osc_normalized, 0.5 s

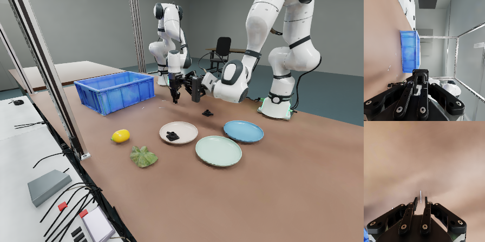R 287 -94 20, 0 0 -100, 38 92 0, 27. L 432 109 244, 1 -100 1, 1 1 100, 18. Camera 1082 696 479, -64 -59 -49, -67 74 0

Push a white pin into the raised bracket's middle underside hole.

[0.009, -0.014, -0.047, -0.003, 0.001, -0.001, 0.40, -0.006, 0.003, 0.009, 0.007, -0.004, -0.010, 1.00]
